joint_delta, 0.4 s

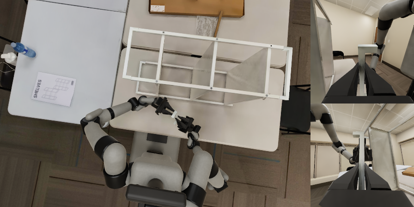R joints 27 48 -32 -99 61 -64 -73, 255 -86 239, 37 74 56, 92 -39 -9, 14. L joints -30 41 -74 -89 55 -38 -70, 273 -58 304, -37 -90 23, -91 40 7, 14. Camera 227 38 1309, 8 2 -100, 15 -99 0

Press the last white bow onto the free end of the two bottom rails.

R499499501497501502494486 L500500500500500500501526
